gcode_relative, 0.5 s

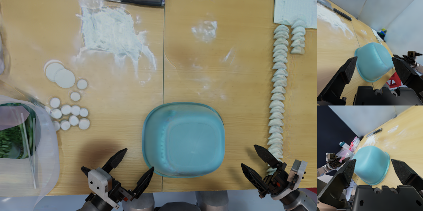R 164 -138 123, 71 66 -22, 41 -65 -64, 82. L 162 139 124, 73 -65 -23, -39 -66 64, 82. Camera 298 198 854, -1 -15 -99, 1 -99 15

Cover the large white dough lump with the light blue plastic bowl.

T1 G91 G1 X-0.8 Y0.3 Z-1.0 A0.0 B0.0 C0.0 S81.2
T2 G91 G1 X-0.8 Y-0.4 Z-0.9 A0.3 B0.2 C0.0 S81.6
